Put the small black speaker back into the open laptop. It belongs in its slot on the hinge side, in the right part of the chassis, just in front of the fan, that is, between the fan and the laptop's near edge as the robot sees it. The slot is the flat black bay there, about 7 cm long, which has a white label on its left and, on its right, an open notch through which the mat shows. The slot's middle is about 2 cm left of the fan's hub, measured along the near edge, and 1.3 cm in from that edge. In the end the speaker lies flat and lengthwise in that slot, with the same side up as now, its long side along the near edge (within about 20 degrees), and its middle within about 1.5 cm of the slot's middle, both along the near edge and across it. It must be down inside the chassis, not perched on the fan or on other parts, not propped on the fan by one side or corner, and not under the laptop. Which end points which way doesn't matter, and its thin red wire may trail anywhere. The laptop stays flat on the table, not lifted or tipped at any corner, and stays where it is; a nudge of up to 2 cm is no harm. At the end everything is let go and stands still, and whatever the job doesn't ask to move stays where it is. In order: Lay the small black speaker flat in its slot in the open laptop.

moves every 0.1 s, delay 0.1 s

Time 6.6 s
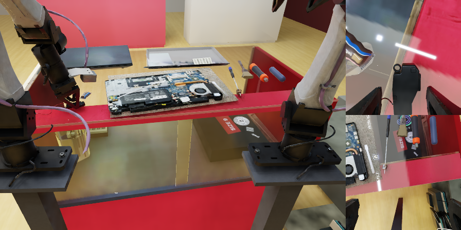C533 R582532429499588548600500502090 L425602418520597513550501414043

L503501498
L503501498
L503501498
L503501498
L503501498
L503501498
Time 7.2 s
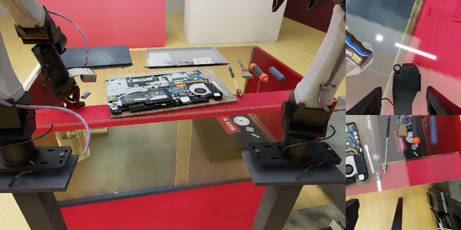C533 R582532429499588548600500502090 L425602418520597513550501414043

L502501499
hold
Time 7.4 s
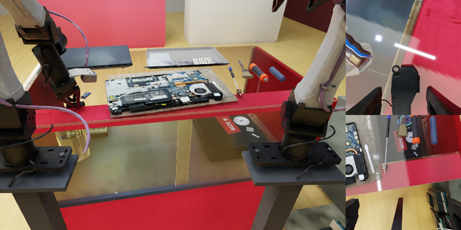C533 R582532429499588548600500502090 L425602418521597512551500414043

hold
hold
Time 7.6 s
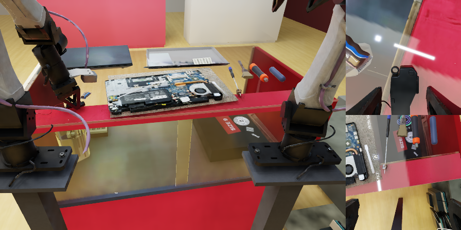C533 R582532429499588548600500502090 L426602418521597512551500414043

L500499500500500500473
L500499500500500500473
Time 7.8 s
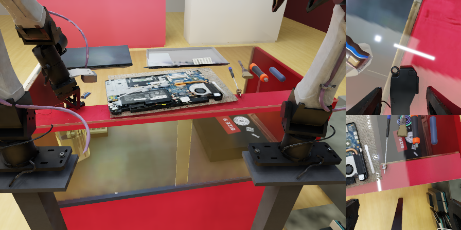C533 R582532429499588548600500502090 L426602418521597512551500414031

L500499500500500500486
L500499500500499500492
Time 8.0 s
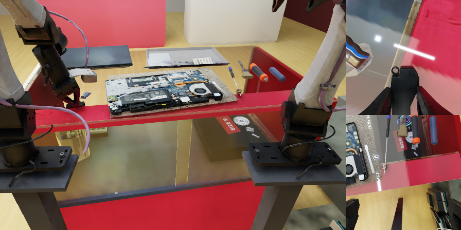C533 R582532429499588548600500502090 L426602418521597512551500414025

L500499500500500500492
L500499500500500500492
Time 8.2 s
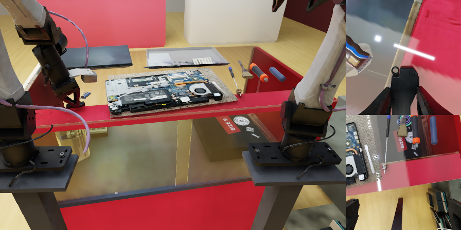C533 R582532429499588548600500502090 L426602418521597512551500414025

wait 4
L500486500
L500474500
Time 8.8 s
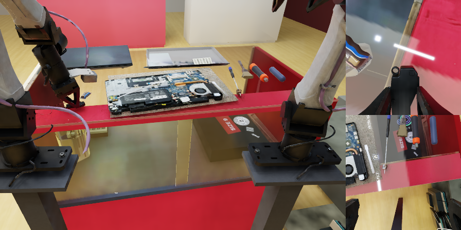C533 R582532429499588548600500502090 L426602418522597512551499414025

L515462503
L530454507502501500490
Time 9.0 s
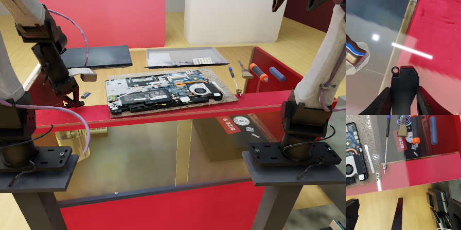C533 R582532429499588548600500502090 L427598418522597511551498414025

L541463506502502500490
L541476502500501501490
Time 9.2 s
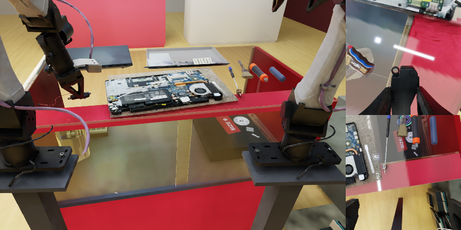C533 R582532429499588548600500502090 L432593419523597512548500412025

L538485501499500501490
L523489503
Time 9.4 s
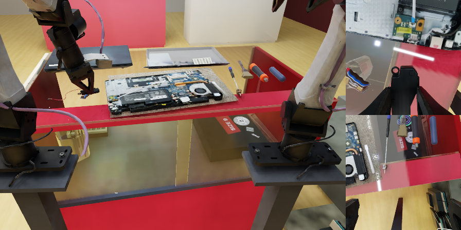C533 R582532429499588548600500502090 L441590419524597510545499410025

L523491508501498502490
L527495508501498503490
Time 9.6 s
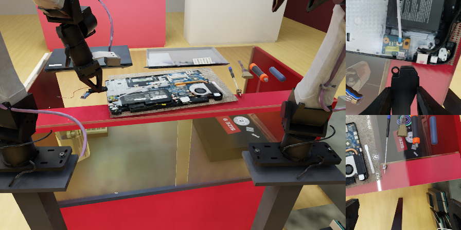C533 R582532429499588548600500502090 L446588419525596510543498410025

L536496509501499503490
L527496509502499502490
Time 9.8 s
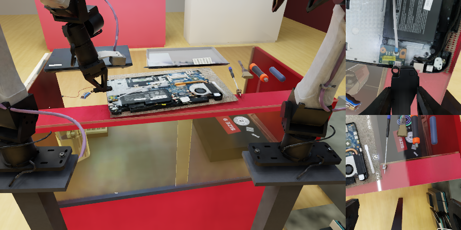C533 R582532429499588548600500502090 L453588419524597508541497409025

L526496512502498502490
L528497513503498502490
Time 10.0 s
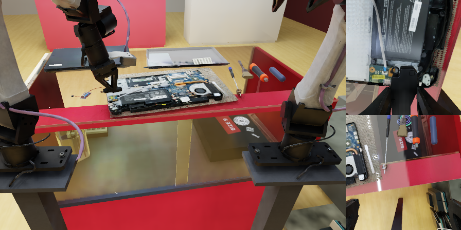C533 R582532429499588548600500502090 L457588418525597507540496409025

L537497514503500502490
L529497511503500502490
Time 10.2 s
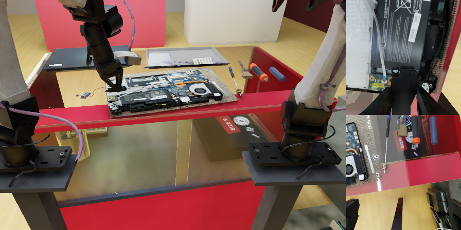C533 R582532429499588548600500502090 L462588419524597506540496408025

L528497513504499502490
L530498514504499502490
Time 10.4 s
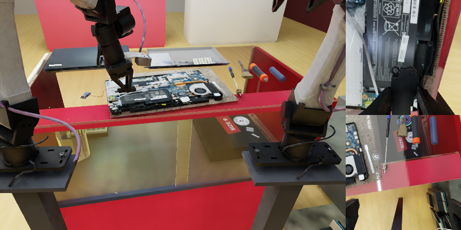C533 R582532429499588548600500502090 L468588419524597505538496407025

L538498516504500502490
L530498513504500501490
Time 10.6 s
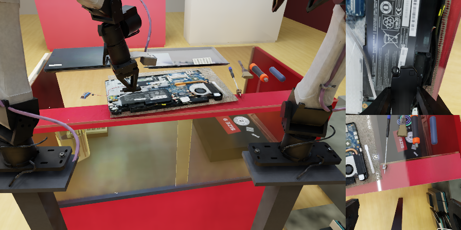C533 R582532429499588548600500502090 L473589421524597506537496407022

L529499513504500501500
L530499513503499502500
